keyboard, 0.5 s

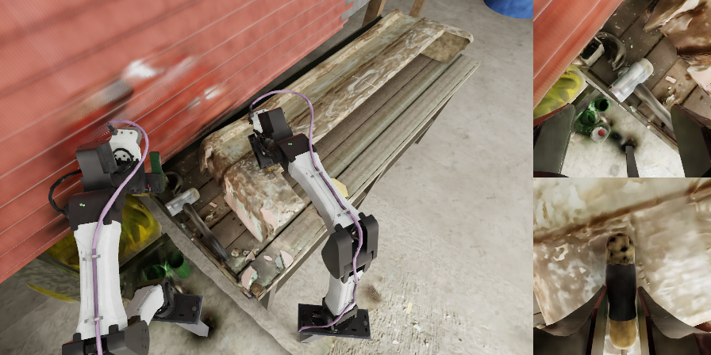R 10 721 534, -31 73 61, 88 -2 47, 25. L -303 654 423, 5 57 82, 100 -2 -5, 87. Camera 965, 2 84 54, 100 -3 0

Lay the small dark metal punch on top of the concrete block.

R> d2 f9 w4 x25
